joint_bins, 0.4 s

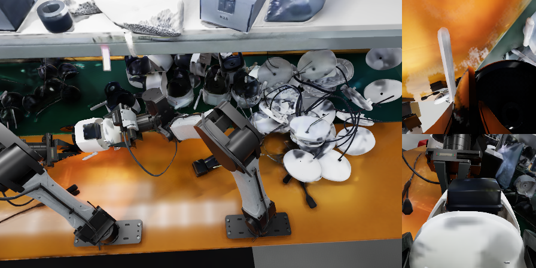R joints 44 117 67 34 -53 -35, 278 220 161, -13 98 -17, 91 19 37, 92. L joints 51 113 74 -86 45 -22, 245 346 101, 30 -75 -59, 94 12 32, 17. Camera -143 -39 829, 51 -3 -86, -5 -100 1

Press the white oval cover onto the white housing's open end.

132 134 135 128 132 130 221 128 128 128 128 128 128 0
